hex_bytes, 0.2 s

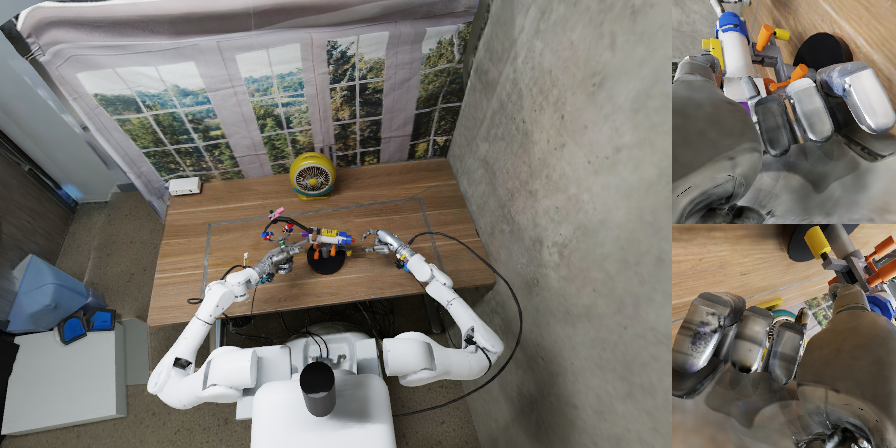R 99 1258 722, -82 57 5, -5 2 -100, 29, tips -37 -146 238, -35 -184 238, -11 -149 138, 8 -150 135, 27 -154 126. L -142 1187 655, 99 -1 17, -8 86 50, 27, tips -54 148 233, -51 183 232, -27 152 133, -6 155 129, 17 164 122. Camera 1406, -1 84 55, 100 1 0

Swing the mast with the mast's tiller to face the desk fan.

89181D8BB84B7FA857AA68008008008008008008008008008008008008008008008008008007FA8017F7AE7800800800800800800800800800800800800800800800
